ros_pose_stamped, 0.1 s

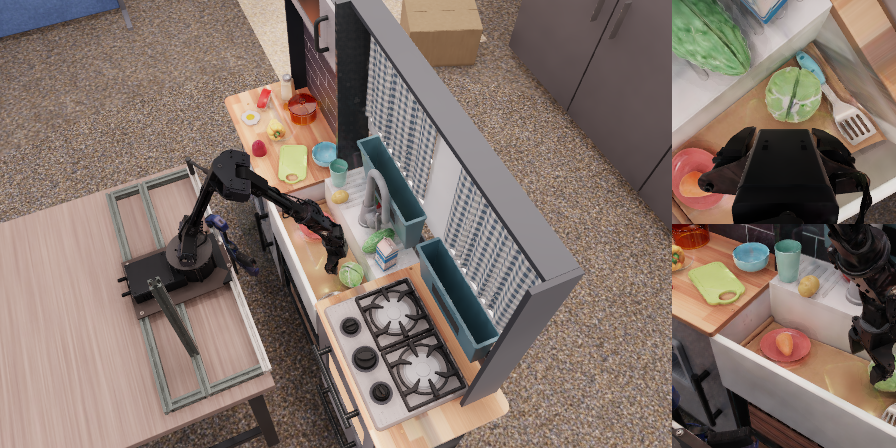R 311 -105 -12, 15 -5 -99, -62 -79 -5, 53. Camera 27 -741 1214, 22 50 -84, 91 -42 -1
pose: {position: {x: 0.3112, y: -0.1047, z: -0.0123}, orientation: {x: 0.942, y: -0.327, z: 0.080, w: 0.001}}
gripper: {position: 0.0527}

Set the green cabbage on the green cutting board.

pose: {position: {x: 0.3116, y: -0.1078, z: -0.0171}, orientation: {x: 0.928, y: -0.363, z: 0.080, w: 0.004}}
gripper: {position: 0.0531}
